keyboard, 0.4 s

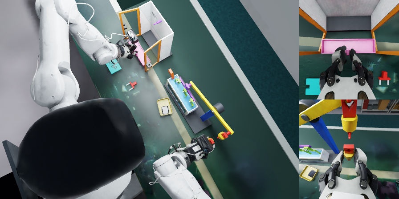R 267 1004 47, 81 33 48, 50 0 -86, 32. L -84 1150 558, 60 70 37, 52 0 -85, 10. Camera 1213, 0 97 23, 100 0 0

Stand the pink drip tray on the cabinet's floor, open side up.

R> x32 L> d13 f1 w7 x10
